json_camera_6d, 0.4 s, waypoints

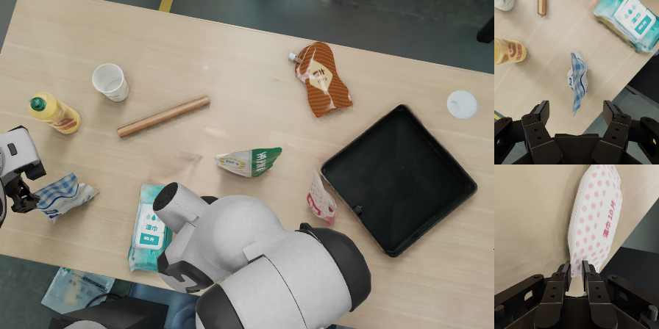R 14 247 1240, 53 57 63, 56 32 -77, 14. L -433 36 1038, 0 19 98, 44 88 -17, 66. Camera 1300, 0 -19 -98
{"right": {"position": [0.014, 0.247, 1.240], "rotation": [0.637, -0.758, 0.142, 0.556, 0.323, -0.766], "gripper": 0.014}, "left": {"position": [-0.433, 0.036, 1.038], "rotation": [0.896, -0.436, 0.083, 0.444, 0.880, -0.171], "gripper": 0.066}}

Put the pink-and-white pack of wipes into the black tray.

{"right": {"position": [0.012, 0.228, 1.140], "rotation": [0.629, -0.763, 0.148, 0.584, 0.338, -0.738], "gripper": 0.000}, "left": {"position": [-0.433, 0.036, 1.038], "rotation": [0.896, -0.437, 0.084, 0.445, 0.879, -0.171], "gripper": 0.066}}
